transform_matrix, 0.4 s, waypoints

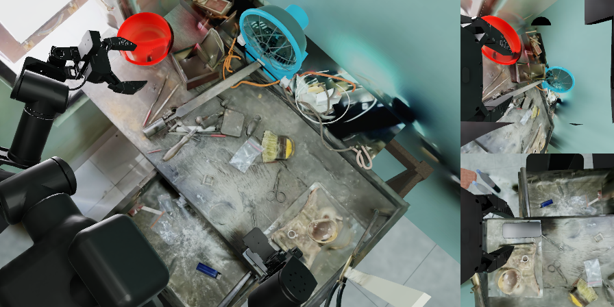R 319 -206 77, 1 2 -100, 100 5 1, 82. L 376 457 171, 77 -30 -57, -36 -93 0, 108. Camera 209 -128 1395, 15 19 -97, 78 -63 0
right matrix: -0.055 0.998 0.012 0.319 0.998 0.055 0.025 -0.206 0.024 0.014 -1.000 0.077; gripper: 0.082
left matrix: 0.529 -0.361 0.768 0.376 -0.205 -0.932 -0.297 0.457 0.823 0.000 -0.568 0.171; gripper: 0.108

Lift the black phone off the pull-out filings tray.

right matrix: -0.105 0.995 -0.003 0.313 0.995 0.105 -0.003 -0.201 -0.002 -0.003 -1.000 0.059; gripper: 0.081
